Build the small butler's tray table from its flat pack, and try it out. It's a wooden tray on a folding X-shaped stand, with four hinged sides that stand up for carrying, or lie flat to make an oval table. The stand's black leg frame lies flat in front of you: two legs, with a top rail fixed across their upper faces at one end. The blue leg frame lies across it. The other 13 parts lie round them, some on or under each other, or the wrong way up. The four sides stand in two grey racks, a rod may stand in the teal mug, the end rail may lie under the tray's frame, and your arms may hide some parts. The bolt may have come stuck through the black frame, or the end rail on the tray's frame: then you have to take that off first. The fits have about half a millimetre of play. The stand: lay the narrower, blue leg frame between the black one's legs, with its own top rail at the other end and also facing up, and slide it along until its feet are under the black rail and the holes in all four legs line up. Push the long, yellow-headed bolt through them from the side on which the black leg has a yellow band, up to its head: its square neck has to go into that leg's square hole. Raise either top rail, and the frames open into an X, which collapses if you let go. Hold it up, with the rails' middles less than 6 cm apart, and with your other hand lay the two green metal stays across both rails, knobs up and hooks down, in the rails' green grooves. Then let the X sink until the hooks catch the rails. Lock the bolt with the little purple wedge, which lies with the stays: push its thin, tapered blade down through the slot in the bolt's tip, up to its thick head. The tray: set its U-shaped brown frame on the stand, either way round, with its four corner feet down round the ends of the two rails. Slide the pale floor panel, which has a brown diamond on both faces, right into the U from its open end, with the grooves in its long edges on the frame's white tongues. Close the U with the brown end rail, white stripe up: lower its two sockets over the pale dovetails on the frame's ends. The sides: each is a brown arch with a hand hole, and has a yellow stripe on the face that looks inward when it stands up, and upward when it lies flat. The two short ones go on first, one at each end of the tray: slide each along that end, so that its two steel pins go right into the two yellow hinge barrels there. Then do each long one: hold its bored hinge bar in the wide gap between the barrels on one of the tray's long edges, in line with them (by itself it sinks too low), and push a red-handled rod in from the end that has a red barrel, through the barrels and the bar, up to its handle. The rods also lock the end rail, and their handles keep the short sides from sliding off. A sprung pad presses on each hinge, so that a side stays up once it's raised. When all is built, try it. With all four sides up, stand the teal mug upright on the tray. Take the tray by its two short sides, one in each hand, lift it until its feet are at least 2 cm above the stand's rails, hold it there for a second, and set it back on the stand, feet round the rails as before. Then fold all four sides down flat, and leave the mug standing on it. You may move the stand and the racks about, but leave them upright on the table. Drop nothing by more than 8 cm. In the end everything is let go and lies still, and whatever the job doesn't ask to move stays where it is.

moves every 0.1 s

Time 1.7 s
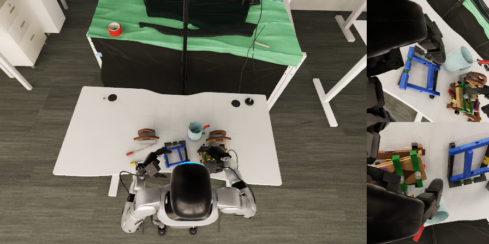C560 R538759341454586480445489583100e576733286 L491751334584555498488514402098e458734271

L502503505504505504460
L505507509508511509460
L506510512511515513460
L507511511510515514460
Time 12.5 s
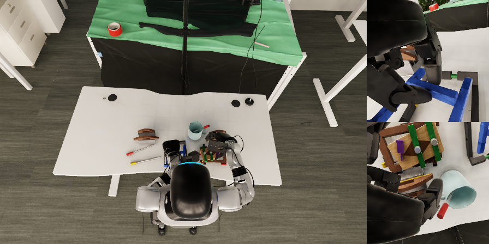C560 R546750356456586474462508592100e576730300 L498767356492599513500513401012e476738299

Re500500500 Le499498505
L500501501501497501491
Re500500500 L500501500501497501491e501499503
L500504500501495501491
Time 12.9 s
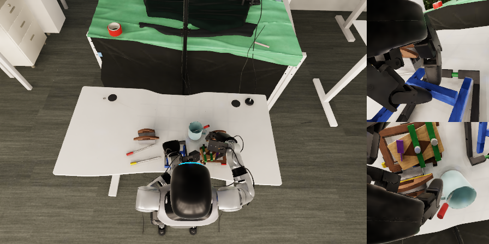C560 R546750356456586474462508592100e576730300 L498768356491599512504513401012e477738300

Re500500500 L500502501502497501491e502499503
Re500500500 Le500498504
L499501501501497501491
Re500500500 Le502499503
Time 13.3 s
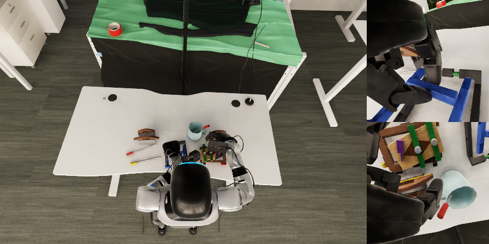C560 R546750356456586474462508592100e576730300 L497769356490599512507513401012e477737301

Re500500500 Le500498504
Re500500500 L500498501e497498506
L500502501502497501491
Re500500500 L501502500502497501491e503499503
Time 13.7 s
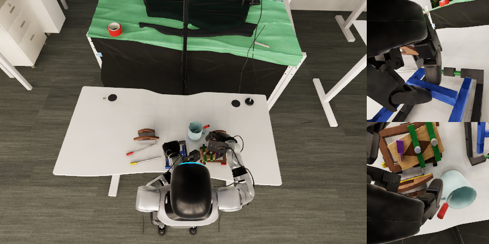C560 R546750356456586474462508592100e576730300 L498770356490599512510513401012e478737302

Re500500500 Le501498504
L498502501501496502491
Re500500500 L499502501501497501491e502499502
hold
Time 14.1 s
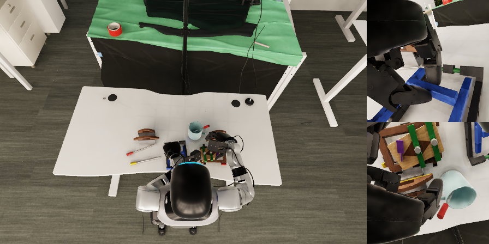C560 R546750356456586474462508592100e576730300 L498771356489599512513513402012e479737302

L498499502
L498498502
L498498502
L499498501
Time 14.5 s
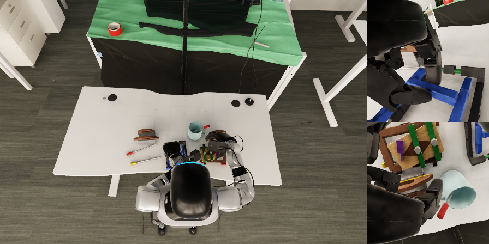C560 R546750356456586474462508592100e576730300 L497771356489599512514513402012e479736303

L500498501
hold
hold
hold
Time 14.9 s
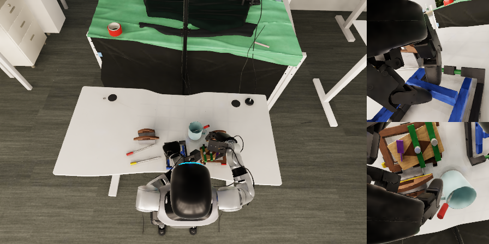C560 R546750356456586474462508592100e576730300 L497771356489599512514514402012e479736303

hold
hold
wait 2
Re500500500 Le499499502
L500503500499499500491
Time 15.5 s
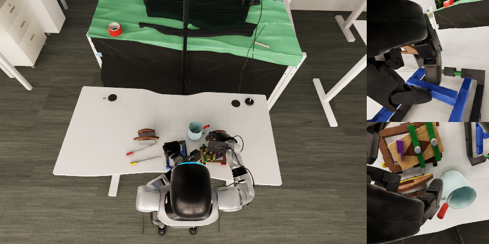C560 R546750356456586474462508592100e576730300 L497770357488598514514515402012e479736303

Re500500500 L501504500e501499502
L502508499
Re500500500 L501505500e502499502
L501505500
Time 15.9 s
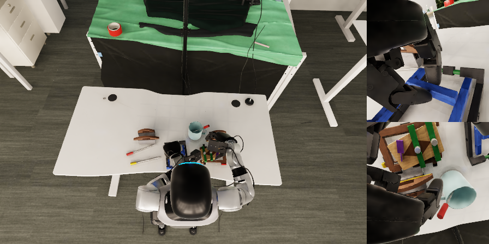C560 R546750356456586474462508592100e576730300 L498771357488598513514515402012e479736303

Re500500500 L500504499e501499502
Re500500500 L500504498e500499503
L502505499498500500491
Re500500500 L502504499e503498503
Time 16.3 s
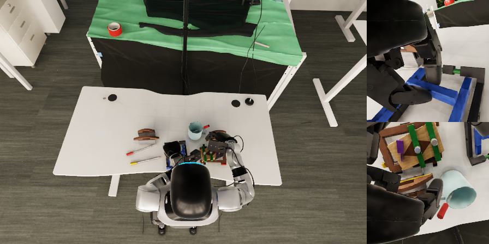C560 R546750356456586474462508592100e576730300 L497772357487598513515515402012e479736304

L503506499497499500491
Re500500500 L503504499e504499502
L503504499
Re500500500 L501502500e501499502
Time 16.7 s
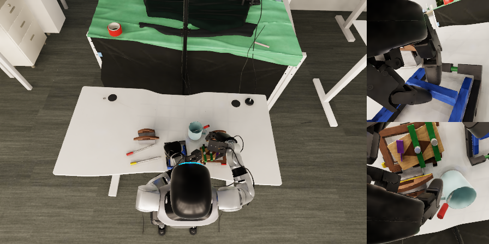C560 R546750356456586474462508592100e576730300 L498773357487599512515513402012e480735305

L502502500
L502502499
L502502499
Re500500500 L502502498e501500501
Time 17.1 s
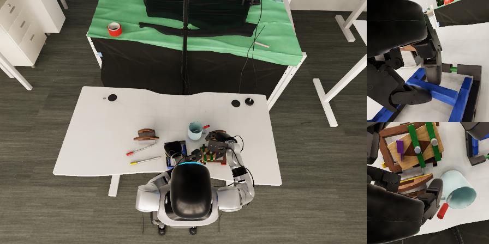C560 R546750356456586474462508592100e576730300 L499773357487598512515513402012e481735305

L501504498499500498491
Re500500500 L501504498e499500500
L501505499500500497491
L500507498499499496491
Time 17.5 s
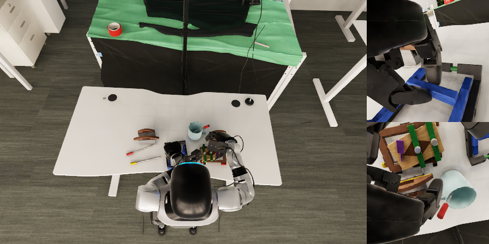C560 R546750356456586474462508592100e576730300 L499774357488599513515514402012e480735305

Re500500500 L501506498499500497491e499501498
L500507498498500497491
L500508498498500496491
Re500500500 L500506498499500497491e499501497
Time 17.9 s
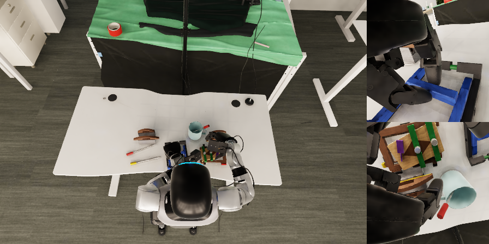C560 R546750356456586474462508592100e576730300 L499775357492599513515514402012e480736304

L500507497499499496491
L499507499499499497491
L499507500499499496491
L499506503498500497491
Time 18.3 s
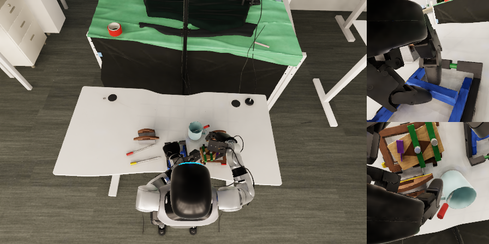C560 R546750356456586474462508592100e576730300 L498776358494599514516515402012e480736304

L499505504498500498491
L498504504
L498503506
L499502507
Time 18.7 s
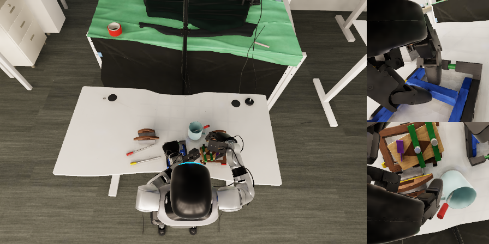C560 R546750356456586474462508592100e576730300 L498777360495599513516514402012e480735305

L499502506
L500502506
L500502506
L499502506
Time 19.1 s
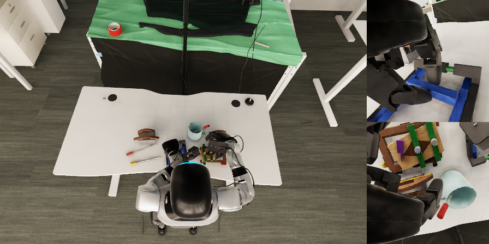C560 R546750356456586474462508592100e576730300 L497777362495599513516514402012e480734307

L500502504
L501501502
L501501500
hold
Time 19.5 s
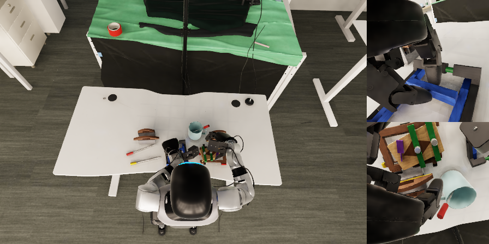C560 R546750356456586474462508592100e576730300 L497777363495599513516513402012e481734307

hold
L500501501
L500501503
L500501503
hold
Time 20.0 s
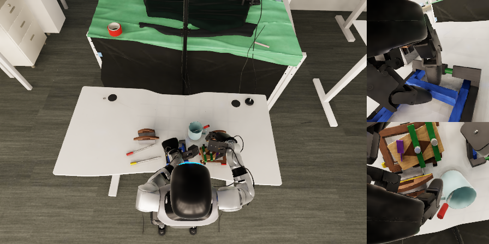C560 R546750356456586474462508592100e576730300 L497777364495599512516513402012e481734308

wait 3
L500500500
L500500501
hold
hold
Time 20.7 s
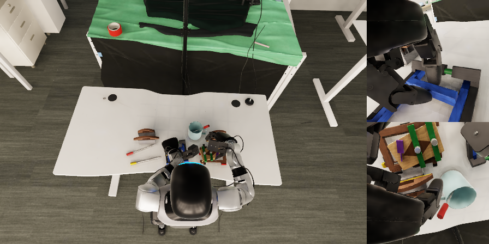C560 R546750356456586474462508592100e576730300 L497777364496599512516513402012e481734308

hold
hold
R493500502504495496460 L500501500500500499519
R486500504508490492460 L501501500499499499519
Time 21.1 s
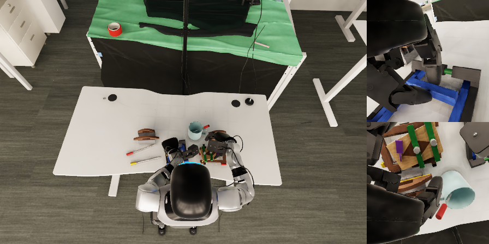C560 R545750356458587474460508591084e576730301 L497777364496599512517513402013e481734308

R480499506512486489460 L501501500499499499516
R478499506513485488460 L499501499499499500511
R477499506512484489460 L498494499500500500508
R477499506512484489460 L499487499500500500507
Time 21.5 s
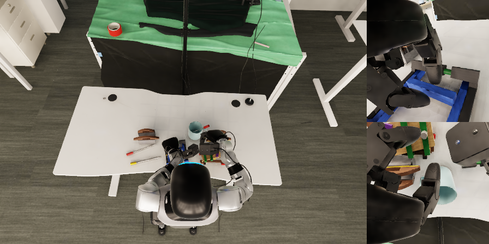C560 R538750358474595481445501583035e574729305 L497776364497599511518511402020e480734308

R478499505512484489461 L488483495500500498506
R478501505512485489473 L476482491500499497506
R480500505511487490487 L466487488501499495505
R483501504509489491500 L466494486500499493505
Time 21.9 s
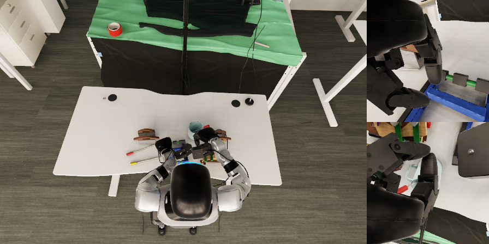C560 R531749360489599491431498573000e572728309 L488772361500599510519510402020e470734305

R485500504508490492500 L465497487500499492505
R489500503505493495500 L476497492500499494505
R489500503506493495500 L476498491500499494505
R488500504507492495500 L470499490500498493505
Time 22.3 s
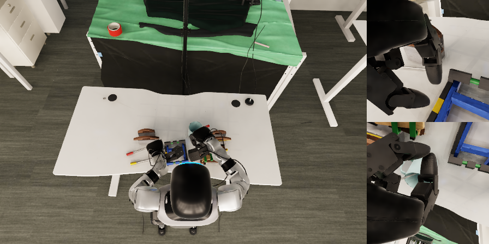C560 R528749361496600498425499566000e571728311 L479772357507599510520508402021e461734299

R485499505508491493500 L459499487499498493505
R489500504505493495500 L472497492500498494505
R489502503506493495500 L473497492501499494505
R488505504507492495500 L468499490500498493505
